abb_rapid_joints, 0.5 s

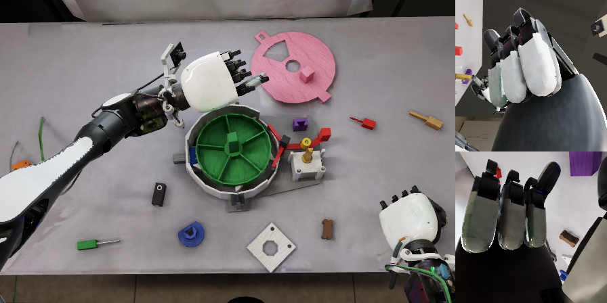R joints -87 -46 30 45 74 -122, 268 -339 44, 5 -18 -98, -98 -18 -1, 39, tips 32 102 74, 36 41 79, 25 72 2, 41 69 -11, 56 66 -23. L joints 35 -89 106 42 -69 48, 542 -4 136, 7 -64 -77, 8 -76 64, 74, tips 24 -124 76, 30 -27 86, 11 -76 7, 25 -76 -5, 41 -76 -18. Camera 149 -4 856, 33 4 -94, 1 -100 -3
T_ROB_R: MoveAbsJ [-86.7,-46.3,30.3,45.3,74.1,-121.9], vmax, fine, tool0;
T_ROB_R: g_MoveTo 38.6;
T_ROB_R: Set_thumb [32.3,101.9,73.7];
T_ROB_R: Set_index [36.4,40.8,79.5];
T_ROB_R: Set_middle [25.0,71.8,1.7];
T_ROB_R: Set_ring [40.6,68.6,-10.6];
T_ROB_R: Set_little [56.1,65.7,-22.8];
T_ROB_L: MoveAbsJ [35.2,-88.6,105.6,42.5,-68.9,47.8], vmax, fine, tool0;
T_ROB_L: g_MoveTo 73.9;
T_ROB_L: Set_thumb [24.4,-124.0,75.9];
T_ROB_L: Set_index [29.7,-27.2,85.6];
T_ROB_L: Set_middle [10.8,-76.4,7.1];
T_ROB_L: Set_ring [25.3,-76.4,-5.0];
T_ROB_L: Set_little [40.6,-76.1,-17.7];

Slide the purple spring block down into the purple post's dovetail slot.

T_ROB_R: MoveAbsJ [-84.0,-51.9,34.5,46.7,73.0,-124.5], vmax, fine, tool0;
T_ROB_R: g_MoveTo 45.5;
T_ROB_R: Set_thumb [32.3,101.5,73.7];
T_ROB_R: Set_index [36.4,41.2,79.3];
T_ROB_L: g_MoveTo 80.0;
T_ROB_L: Set_thumb [24.6,-123.3,75.9];
T_ROB_L: Set_index [29.8,-28.0,85.5];
